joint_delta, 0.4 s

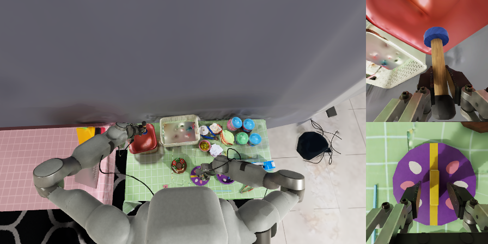R joints -32 45 -55 90 6 -28 -32, 255 -106 25, -3 29 -96, 100 5 -1, 40. L joints -5 -35 75 -86 102 -23 2, 544 233 194, 45 -32 -83, 58 82 -1, 17. Camera 69 -4 1486, 36 0 -93, -4 -100 -1

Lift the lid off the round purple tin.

R513465506552505482485499 L500500500500500500500483
